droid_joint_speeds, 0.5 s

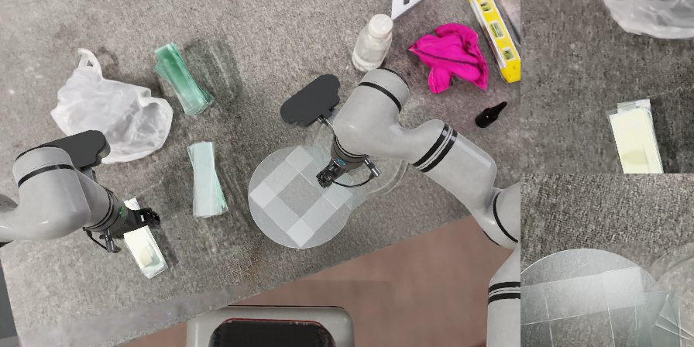R joints 69 92 -118 -74 -109 -99 198, 354 -118 54, 0 0 -100, 61 -79 0, 38. L joints -44 -70 109 114 98 106 -262, 250 232 84, -1 0 -100, 32 -95 -1, 51. Camera 157 -1 880, 23 2 -97, 1 -100 -2

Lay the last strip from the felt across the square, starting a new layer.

[0.05, 0.06, -0.03, 0.05, -0.01, 0.03, -0.09, 0.56, 0.15, 0.02, -0.01, 0.05, 0.07, -0.05, -0.16, 0.17]
